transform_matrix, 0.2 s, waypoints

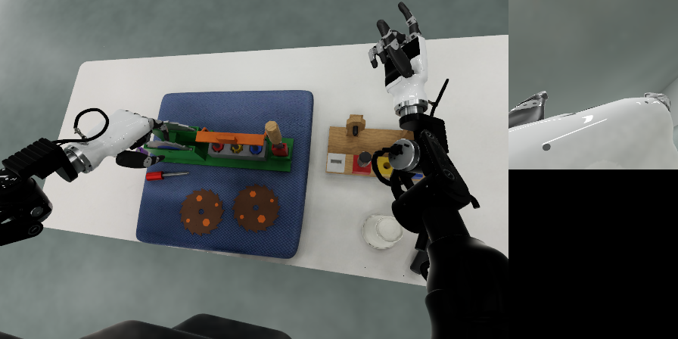R 637 -220 274, 59 40 70, 80 -35 -48, 96, tips -34 81 226, -22 195 195, -40 120 159, -60 125 150, -80 130 142. L 383 190 210, 3 -50 -87, 98 -14 11, 30, tips 36 122 223, 31 169 208, 41 123 159, 61 128 151, 82 135 145. Camera 228 -136 745, 22 23 -95, 14 -97 -20
right matrix: -0.050 0.803 0.594 0.637 -0.850 -0.347 0.397 -0.220 0.525 -0.485 0.700 0.274; gripper: 0.096; thumb: -0.034 0.081 0.226; index: -0.022 0.195 0.195; middle: -0.040 0.120 0.159; ring: -0.060 0.125 0.150; little: -0.080 0.130 0.142
left matrix: 0.177 0.984 0.025 0.383 0.857 -0.142 -0.496 0.190 -0.484 0.109 -0.868 0.210; gripper: 0.030; thumb: 0.036 0.122 0.223; index: 0.031 0.169 0.208; middle: 0.041 0.123 0.159; ring: 0.061 0.128 0.151; little: 0.082 0.135 0.145

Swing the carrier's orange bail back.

left matrix: 0.168 0.986 0.018 0.385 0.858 -0.138 -0.495 0.177 -0.485 0.098 -0.869 0.210; gripper: 0.035; thumb: 0.036 0.123 0.223; index: 0.032 0.167 0.208
